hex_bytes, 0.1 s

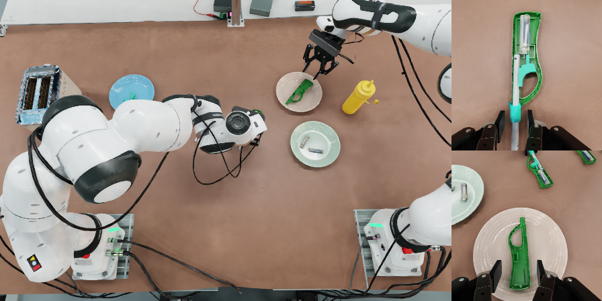R 324 942 652, -35 87 -36, -72 0 70, 51. L 49 1035 398, 8 97 23, 94 0 -34, 34. Camera 1050, -2 95 32, 100 2 0

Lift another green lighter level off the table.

8008008008008008006AA805803807800800800A50
